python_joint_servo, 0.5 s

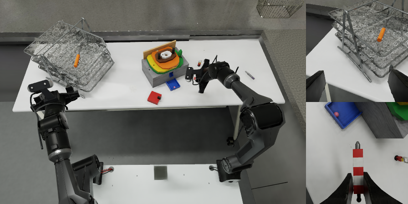R joints 14 97 -70 2 39 -68, 407 -197 139, 45 12 -88, 88 -21 42, 11. L joints 23 44 -41 -2 29 2, 245 391 295, 83 34 -45, 37 -93 -2, 83. Camera -141 47 895, 49 -2 -87, -3 -100 1
right.servo_j([0.238, 1.696, -1.215, 0.039, 0.673, -1.186])
right.gripper.move(0.011)
left.servo_j([0.403, 0.776, -0.711, -0.034, 0.509, 0.037])
left.gripper.move(0.083)

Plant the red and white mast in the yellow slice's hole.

right.servo_j([0.400, 1.740, -1.390, -0.227, 0.719, -1.280])
right.gripper.move(0.000)
left.servo_j([0.407, 0.779, -0.714, -0.036, 0.507, 0.039])
left.gripper.move(0.084)
